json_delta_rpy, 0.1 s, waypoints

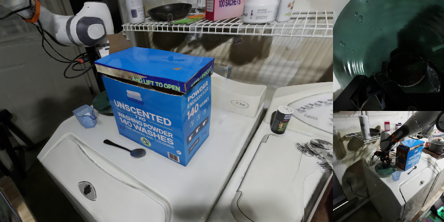R 593 140 70, -1 0 -100, 96 28 -1, 55. Camera 194 -504 439, 61 55 -57, 63 -78 -9

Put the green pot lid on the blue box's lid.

{"arm": {"position": {"x": 0.1, "y": 0.1, "z": 20.4}, "rotation": {"roll": -0.8, "pitch": -0.9, "yaw": 0.4}, "grip": 0.18}}
